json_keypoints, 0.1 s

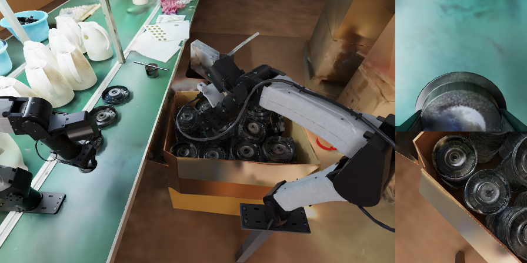R 215 -192 203, 34 32 -88, 69 -72 1, 98. L 97 215 109, 13 0 -99, -21 -98 -3, 47. Camera -230 -170 672, 65 4 -76, 6 -100 0
{"right": {"points": [174.2, -230.2, 309.2, 174.1, -149.5, 202.6, 256.0, -234.3, 203.5]}, "left": {"points": [81.2, 215.0, 227.7, 90.4, 182.5, 107.8, 104.3, 247.7, 109.8]}}

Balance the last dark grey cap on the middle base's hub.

{"right": {"points": [174.3, -230.3, 309.0, 174.3, -149.5, 202.5, 256.1, -234.2, 203.4]}, "left": {"points": [119.4, 230.9, 232.1, 126.2, 201.1, 112.8, 141.4, 253.9, 113.1]}}
